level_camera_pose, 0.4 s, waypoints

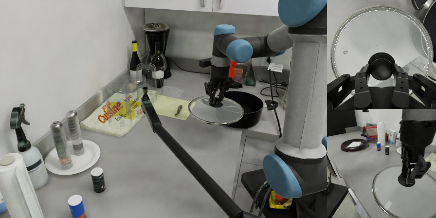R 228 533 997, 0 100 0, 84 0 54, 41. Camera 754, 0 51 86, 100 0 0
R557633499500600500584500554041

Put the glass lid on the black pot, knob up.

R583632529500600500584500554001
